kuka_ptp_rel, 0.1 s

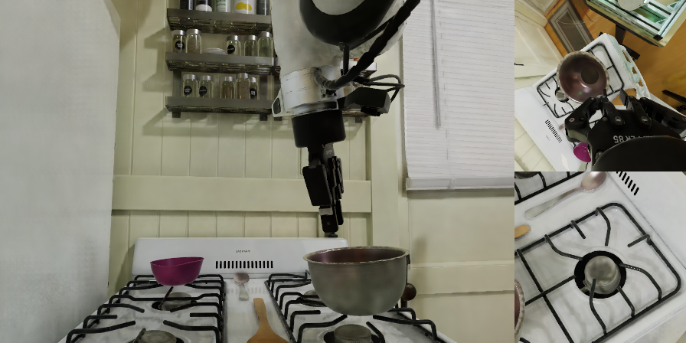R joints 0 -23 24 -133 -2 108 -7, 391 148 182, 2 -21 -98, -49 85 -19, 34. Camera 47 529 209, 81 -58 9, -58 -82 0

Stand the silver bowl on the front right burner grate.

PTP_REL {A1 -0.04, A2 0.24, A3 0.05, A4 0.00, A5 -0.09, A6 -0.03, A7 0.01}
GRIP(33.7)
